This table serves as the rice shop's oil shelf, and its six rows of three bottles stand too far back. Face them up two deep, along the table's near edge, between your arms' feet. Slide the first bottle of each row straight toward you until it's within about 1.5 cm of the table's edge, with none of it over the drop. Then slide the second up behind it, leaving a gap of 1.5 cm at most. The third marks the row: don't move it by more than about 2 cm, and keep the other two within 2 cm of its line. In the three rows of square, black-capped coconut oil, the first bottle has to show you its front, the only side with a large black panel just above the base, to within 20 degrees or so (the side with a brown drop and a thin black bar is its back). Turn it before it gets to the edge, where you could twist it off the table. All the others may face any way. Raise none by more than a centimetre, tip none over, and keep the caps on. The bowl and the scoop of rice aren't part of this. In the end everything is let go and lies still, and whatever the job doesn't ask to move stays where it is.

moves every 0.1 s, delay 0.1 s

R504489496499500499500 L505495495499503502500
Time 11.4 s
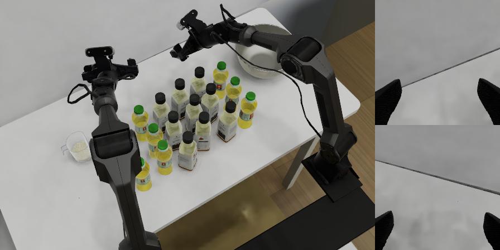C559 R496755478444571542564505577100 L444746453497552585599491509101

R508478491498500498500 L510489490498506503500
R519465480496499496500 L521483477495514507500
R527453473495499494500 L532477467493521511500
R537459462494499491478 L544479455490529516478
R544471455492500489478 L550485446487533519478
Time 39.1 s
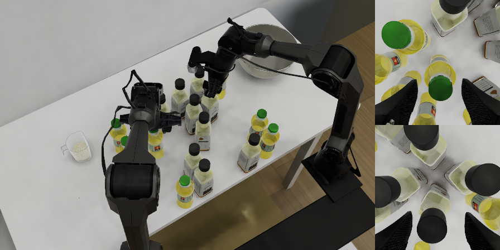C559 R517749431477597508528499596058 L477753396500598520600500497058

R502504495498500499483 L501502501501500500483
R502504495498500499483 L502502500501500500483
R501504495498500499492 L501502500501500500492
R501503496
R501501497
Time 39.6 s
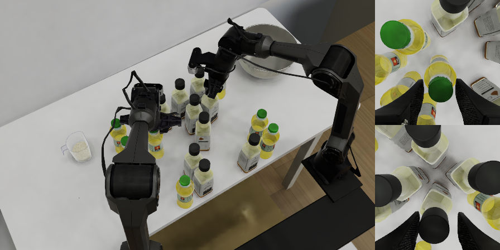C559 R518750430478597506528500596041 L477754396500598520600500497042

hold
R500500499500500500460 L500499500500500500460
R500500499500500500460 L500499500500500500460
R501500500500500500471 L500499500500500500473
R501500500500500500471 L500499500500500500473
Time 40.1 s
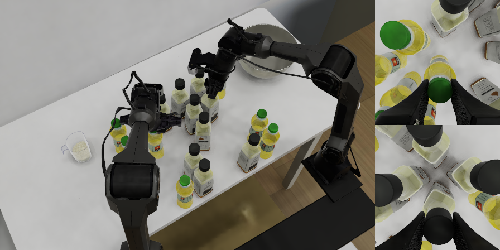C559 R518750430478597506528501596030 L477754396500598521600500497028

R501500500500500500471 L500499500500500500473
R502498497 L501497498
R504497495500501500490 L502496496
R510497486500503500490 L507496487500502500490
R516497477500505500490 L512496479
R523497466500507500490 L517496470500504500490
R527497461501508500490 L520496465501505500490
R529496458501509500490 L521496463502505500490
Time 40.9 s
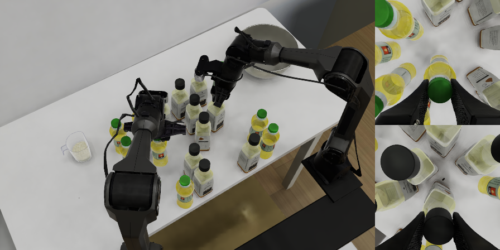C559 R524750421478597506533502594030 L481754388501598519600500493028

R530496458502510501490 L521495463502505501490
R528495461502510501490 L519495466503504501490
R525494464502510502490 L517495469503504501490
R519494472502508502490 L513496475503503500490
R515494478502507502490 L511496481503503500490
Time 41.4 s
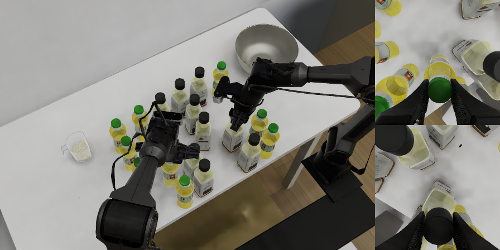C559 R536750402481598509544501590030 L489753372503598519599500486028

R509493488502504502490 L507496488502502500490
R506493494502503502490 L504496494
R502496499502502502490 L501499499
R500499502503501502490 L500502500
R498498503502500502490 L499502502
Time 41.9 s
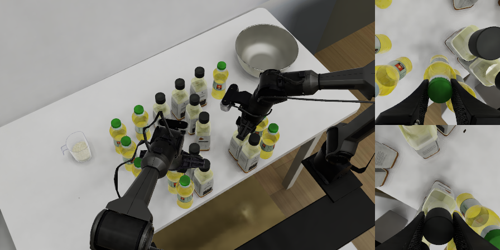C559 R540750396482598510549500587030 L492754367503598519599500484028

R498498503502500502490 L500500502
R498498504502500502490 L500498503
R498498503 L500499503
R498498503 L500499503
R497498503 L500498503
R497498503 L500499502
R498498503 L500499502
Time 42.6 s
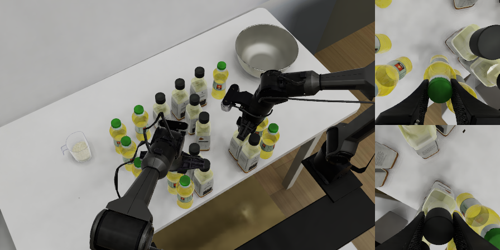C559 R540750396481598511549500587030 L492754367503598520599500484028

R498498502
R499499501
hold
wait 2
R500499500500500500529 L500501500500500500505
R500498500500500500529 L500503500
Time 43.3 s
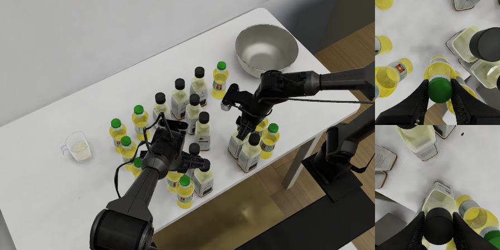C559 R540750397480597512549500587033 L492754367503598520599500484028

R496489501501494501523 L500503500500500500531
R493481501502488501500 L500502500500500500531
R485472503504473499500 L499493499500500500519
R480467504505462497500 L498484498
R475474506507451495500 L491471499500498500500
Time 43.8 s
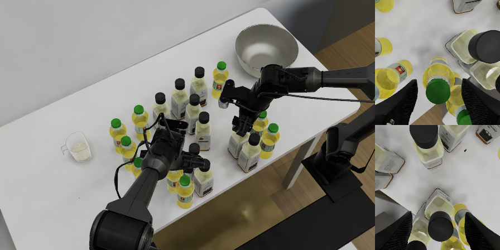C559 R534741399474596512526495596058 L492752368504597523599500484058

R472485505507445494500 L483462499501496500500
R470496505508441494500 L472468498500492500500
R470501505508439494500 L464478498499490501500
R470504505509440495500 L461492498497489500500
R471505504509442497500 L461500499496488500500
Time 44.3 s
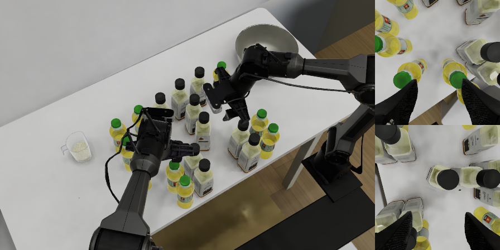C559 R521737403473596504447482583058 L481740370500597526600502495058

R475505503507450498500 L465504499495489499500
R479505502506458498500 L468505499495490499500
R486504501503472499500 L478506499495493498500
R492504499501482499500 L486506499496496498500
R497504498499491498500 L495505498496499498500
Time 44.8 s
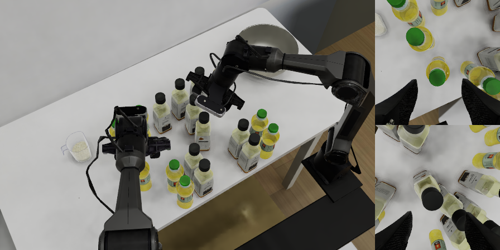C559 R513738405473596499413476542058 L469740370496597524600502508058

R498503498498496498500 L499504498497500498500
R499503497497499498500 L501504498497500498500
R500504497497500498500 L501504498497500498500
R501504497497500498500 L501504498497500499500
R501504497497500498500 L502504498497500499500
